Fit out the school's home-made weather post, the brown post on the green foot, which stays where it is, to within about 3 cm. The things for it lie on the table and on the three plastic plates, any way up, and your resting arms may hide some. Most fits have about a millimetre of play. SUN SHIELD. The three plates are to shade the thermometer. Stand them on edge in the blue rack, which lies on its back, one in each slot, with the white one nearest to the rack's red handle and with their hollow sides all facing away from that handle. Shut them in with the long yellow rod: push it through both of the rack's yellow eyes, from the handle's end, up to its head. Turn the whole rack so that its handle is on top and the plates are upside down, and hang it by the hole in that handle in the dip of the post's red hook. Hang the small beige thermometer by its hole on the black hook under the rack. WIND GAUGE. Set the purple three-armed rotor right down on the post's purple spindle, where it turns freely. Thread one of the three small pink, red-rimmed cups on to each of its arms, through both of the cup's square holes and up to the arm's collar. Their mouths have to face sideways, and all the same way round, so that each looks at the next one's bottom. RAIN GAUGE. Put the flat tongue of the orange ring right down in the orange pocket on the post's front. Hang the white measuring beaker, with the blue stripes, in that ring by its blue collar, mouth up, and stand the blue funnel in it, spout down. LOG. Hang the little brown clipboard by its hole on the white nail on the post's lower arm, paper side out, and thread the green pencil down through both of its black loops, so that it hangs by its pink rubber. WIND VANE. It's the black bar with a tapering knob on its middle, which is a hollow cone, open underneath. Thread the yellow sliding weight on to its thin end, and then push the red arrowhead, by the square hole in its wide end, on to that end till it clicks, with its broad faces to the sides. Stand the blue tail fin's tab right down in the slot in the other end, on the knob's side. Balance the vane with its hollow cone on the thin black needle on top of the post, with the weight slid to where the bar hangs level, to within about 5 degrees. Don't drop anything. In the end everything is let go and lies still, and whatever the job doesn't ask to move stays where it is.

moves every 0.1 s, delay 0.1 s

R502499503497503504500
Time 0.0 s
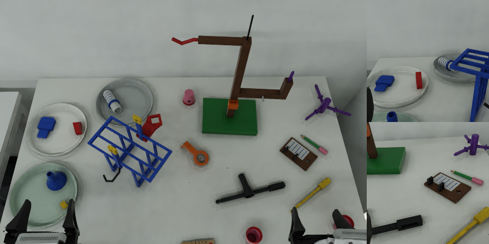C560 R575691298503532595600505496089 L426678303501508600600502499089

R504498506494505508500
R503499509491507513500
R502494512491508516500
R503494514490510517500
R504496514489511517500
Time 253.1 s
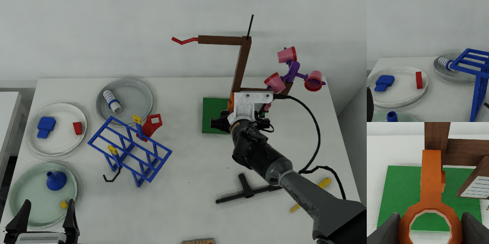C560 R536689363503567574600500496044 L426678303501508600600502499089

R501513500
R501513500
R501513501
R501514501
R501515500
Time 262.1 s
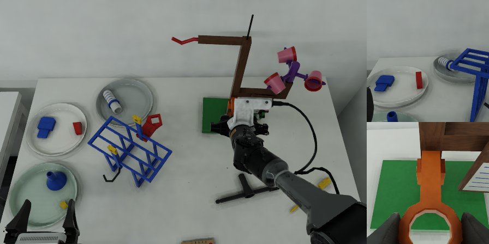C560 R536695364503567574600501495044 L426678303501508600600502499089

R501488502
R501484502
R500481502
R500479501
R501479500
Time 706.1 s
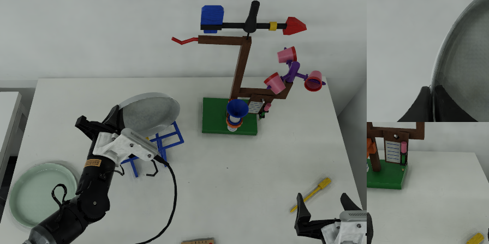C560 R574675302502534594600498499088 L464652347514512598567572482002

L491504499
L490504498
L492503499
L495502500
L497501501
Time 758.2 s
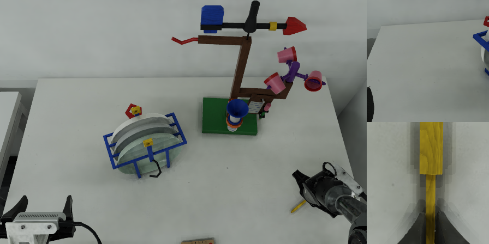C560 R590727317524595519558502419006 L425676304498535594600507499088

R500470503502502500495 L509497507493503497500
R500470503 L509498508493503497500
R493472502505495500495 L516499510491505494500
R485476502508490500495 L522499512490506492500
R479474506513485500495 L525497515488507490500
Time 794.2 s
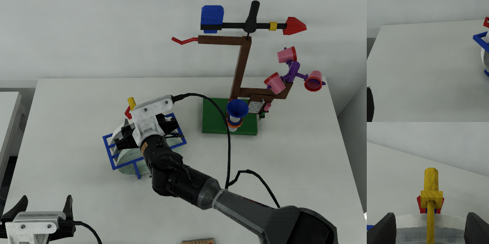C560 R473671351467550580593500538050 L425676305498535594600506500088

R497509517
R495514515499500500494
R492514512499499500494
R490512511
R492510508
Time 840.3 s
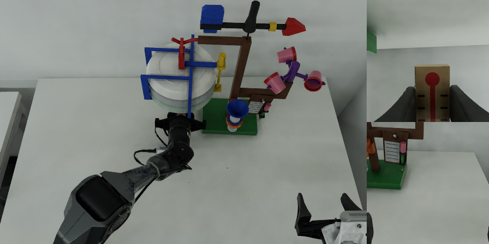C560 R575675302503534594600498498087 L501710382506545589400498508024

L502503502500500498490
L502500501
L503499500
L502498500
L503498500
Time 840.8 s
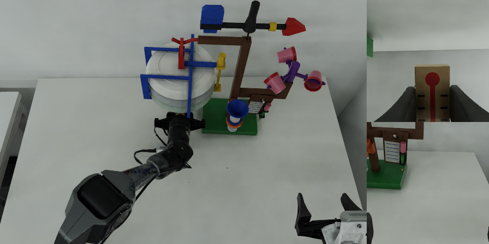C560 R575675302503534594600498498087 L500711383506546589400500506024

L503498500
L502498500
L502498500
L502498500
L502499500
L503499500
L502498500
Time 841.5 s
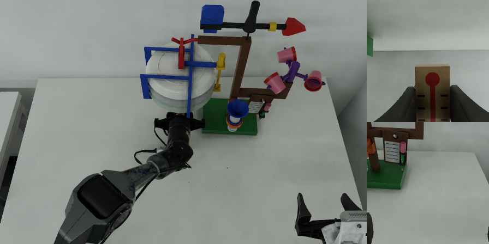C560 R575675302503534594600498498087 L500711383506546589400501506024

L502498500
L502498500
L502498501
L501498501
L501498500
L501498500
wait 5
L501499501
L501499501
L501498501
L501499501
L501499501501501501514
L501498501501501501512
L502498501501501501508
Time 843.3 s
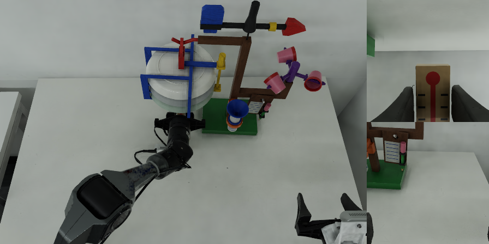C560 R575675302503534594600498498087 L501711382506546588400501507031

L501499501
L501499501
L501498501
L502491491
L503485481502500501500
L502485479
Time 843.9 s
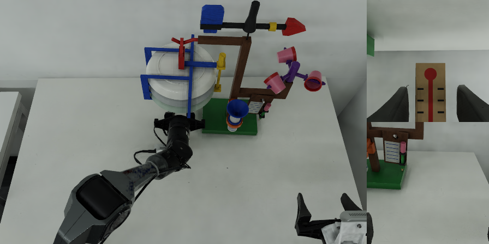C560 R575675302503534594600498498087 L500711382506546588400501507035

L503488481
L502493486
L500496489
L499497490
L499499490499499500500
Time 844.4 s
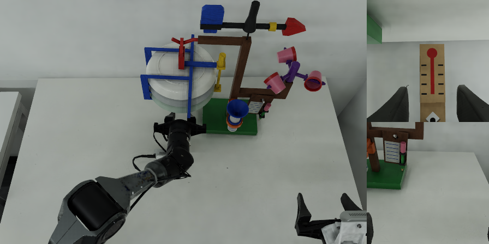C560 R575675302503534594600498498087 L500706376506545589400500507035

L499500489
L499501492
L499502494
L499503496
L499503497
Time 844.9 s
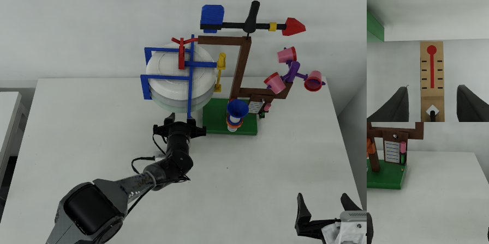C560 R575675302503534594600498498087 L500705374507545589400500508035

L499503497
L499503497
L499503497
L499503498
L498503499
L498503499
L498503499
L498503499
L499503499
L499502499
L499502499
L499502499
L499502499
L498502499
L498502499
L498502499
L498502499
L499502500
L499502500
L499502500
L498502500
L498502500
L494503493499501505500
L490505488499503510500
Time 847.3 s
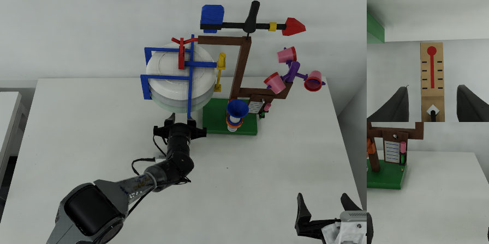C560 R575675302503534594600498498087 L500705373506545589400499507035

L483505477495502509500
L478501469492501506500
L481499472493499502500
L476499476491494494508
L472500478490490487508
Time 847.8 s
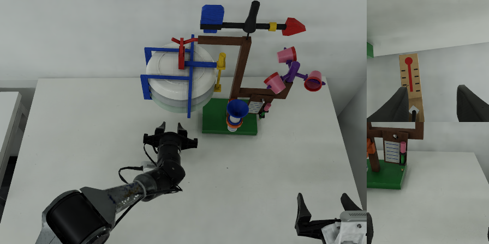C560 R575675302503534594600498498087 L492705364503550586401491509037

L473500477489488483509
L475501478489487481505
L479502479490487480507
L482503480490488479505
L484504480491488478507
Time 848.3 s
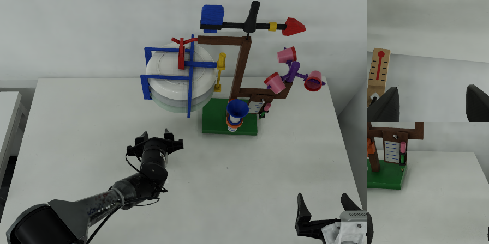C560 R575675302503534594600498498087 L482701356500559581401511492050

L486505481491488478505
L488505481491487478506
L489505482491487478500
L490505482491488478506
L491506482492488477505
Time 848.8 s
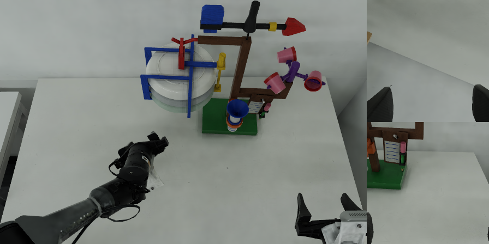C560 R575675302503534594600498498087 L474697349501564577411535472060

L493506483492488477506
L494506483493488476500
L495505484493488476506
L496505484493488476500
L497505485494488476506
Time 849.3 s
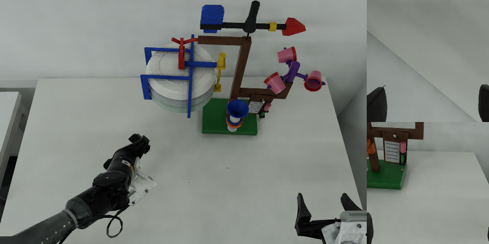C560 R575675302503534594600498498087 L466694343502568574430553453069

L498504485494488476500
L499504486495488475506
L500504486495488475500
L501504487496488475506
L502503488496489475500
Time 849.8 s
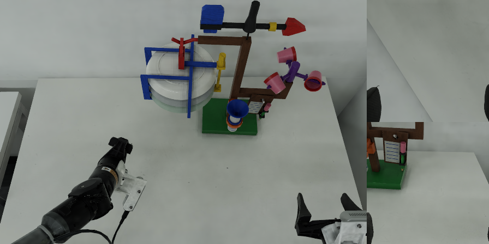C560 R575675302503534594600498498087 L458692337503570572457566438078

L502502489497489474506
L503501489498489474500
L503501490499488474506
L504500492499488474500
L504499493500488474500
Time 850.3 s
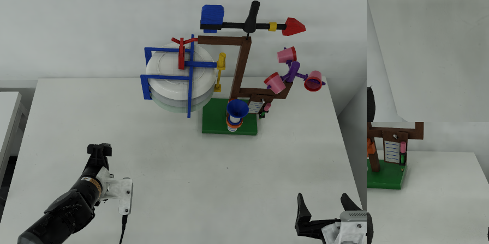C560 R575675302503534594600498498087 L451689330505570571488571431087

L504498493500488474500
L504498494501489474500
L504497495502489474500
L504496495502489474500
L505495497503488474500
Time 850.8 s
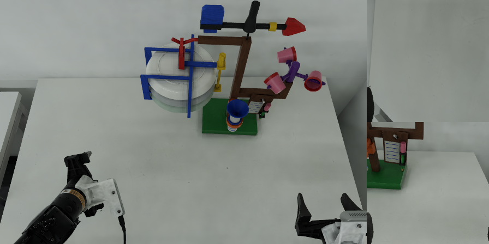C560 R575675302503534594600498498087 L445687324507568573521570432088

L504494498504488474500
L503494498505487474500
L501494498505488475500
L501493498505487474500
L500494498505487475500
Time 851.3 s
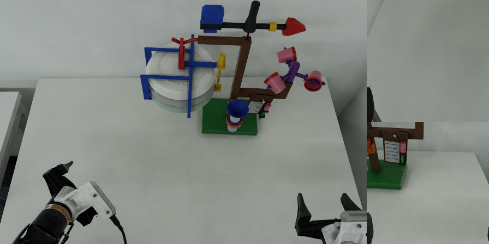C560 R575675302503534594600498498087 L439685318508564576552563442088

L499494499505487475500
L499492500506487476500
L500490500508487476500
L498489501509487476500
L497488502510487476500
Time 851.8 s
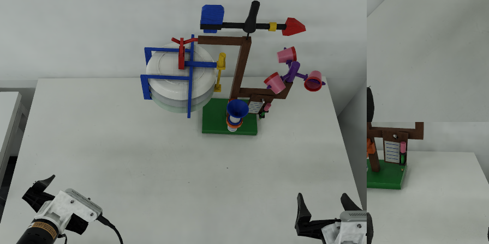C560 R575675302503534594600498498087 L433684311506560580578547458088

L496487503511487477500
L497485503512487477500
L495484504513487478500
L495484505513488479500
L498485508512491483500
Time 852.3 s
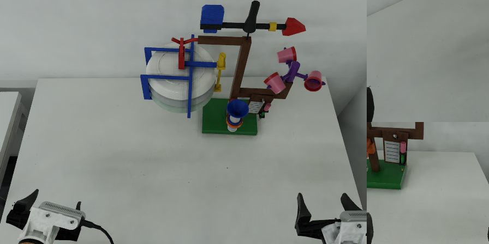C560 R575675302503534594600498498087 L428681305503550586593530479088

L499485509511493485500
L499485511511494487500
L498484511511494488500
L498484511511494488500
L499483511511494488500
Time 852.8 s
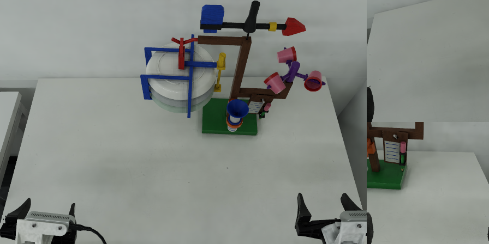C560 R575675302503534594600498498087 L426680302499544590598519492088

L499483510511495487500
L501484511510496489500
L502485513509498492500
L502485515508500495500
L502485516507500496500
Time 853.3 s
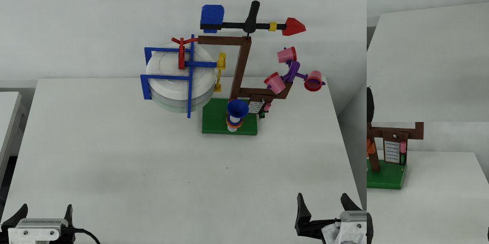C560 R575675302503534594600498498087 L425680301497540591599510499088

L503485516507500496500
L504485517507501497500
L504484516507502498500
L504484514508501498500
L503484511508501498500
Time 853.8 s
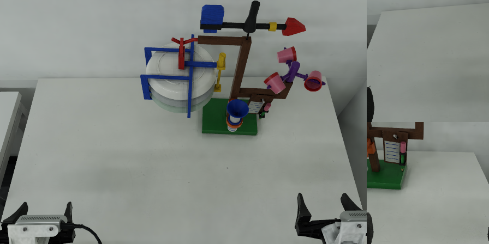C560 R575675302503534594600498498087 L424680302497541591600508500088

L502485508508501499500
L501488506506501500500
L501491504505501500500
L500495502
L499497500
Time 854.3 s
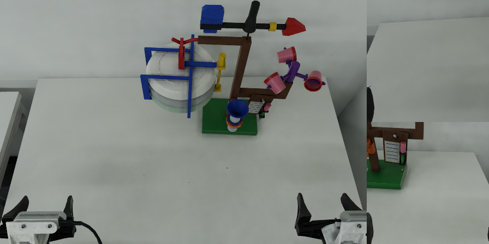C560 R575675302503534594600498498087 L425677305499535593600506499088

hold
hold
hold
hold
hold
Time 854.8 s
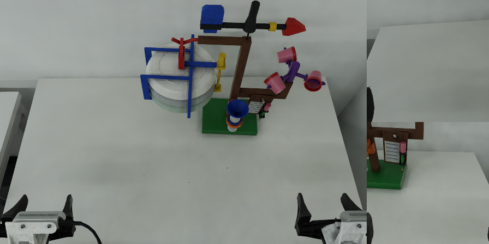C560 R575675302503534594600498498087 L425676305499534594600507499088

hold
hold
hold
hold
hold
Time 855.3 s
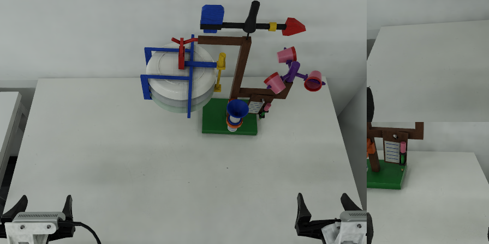C560 R575675302503534594600498498087 L425676305498534594600507499088

hold
hold
hold
hold
hold
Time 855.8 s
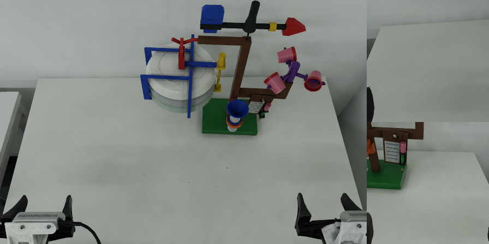C560 R575675302503534594600498498087 L425676305498534594600507499088

hold
hold
hold
hold
hold
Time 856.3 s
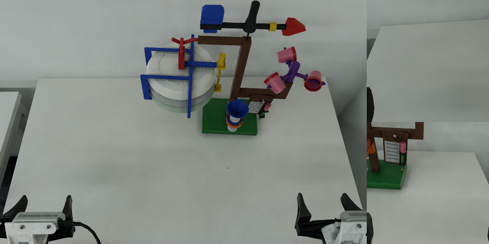C560 R575675302503534594600498498087 L425676305498534594600507499088

hold
hold
hold
hold
hold
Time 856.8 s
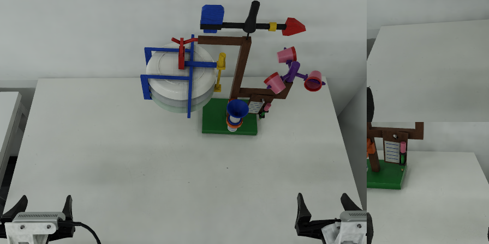C560 R575675302503534594600498498087 L425676305498534594600507499088

hold
hold
hold
hold
hold
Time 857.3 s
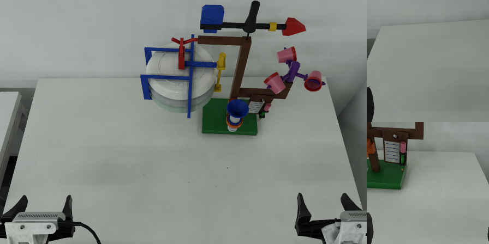C560 R575675302503534594600498498087 L425676305498534594600507499088

done
